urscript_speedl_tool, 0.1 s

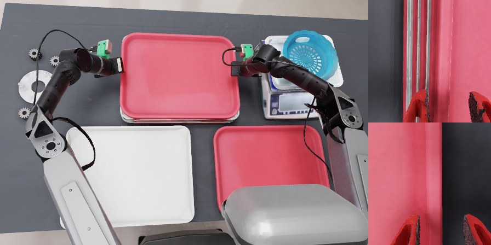R 325 902 459, 0 96 27, 100 0 3, 24. L -117 901 445, 43 85 32, 89 -46 3, 24. Camera 1010, 12 95 28, 99 -13 0

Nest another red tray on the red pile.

speedl(in_tool([0.000, -0.001, 0.008, 0.00, 0.00, 0.00]), a=5) # right
rq_move(189) # right
speedl(in_tool([-0.004, -0.007, 0.005, 0.00, 0.00, 0.00]), a=5) # left
rq_move(191) # left
